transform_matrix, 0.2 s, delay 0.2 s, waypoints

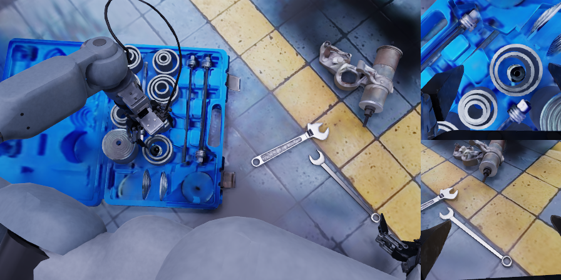R 300 -341 236, 78 20 -59, 26 -97 2, 101. L 269 275 154, -18 -39 -91, -91 42 0, 83. Camera 94 58 1203, 20 9 -98, 39 -92 0
right matrix: 0.566 0.260 0.782 0.300 0.171 -0.965 0.197 -0.341 0.806 0.023 -0.591 0.236; gripper: 0.101
left matrix: -0.379 -0.909 -0.176 0.269 -0.823 0.418 -0.385 0.275 0.423 -0.001 -0.906 0.154; gripper: 0.083

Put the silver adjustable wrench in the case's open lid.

left matrix: -0.346 -0.925 -0.158 0.296 -0.831 0.380 -0.407 0.210 0.436 -0.009 -0.900 0.154; gripper: 0.068
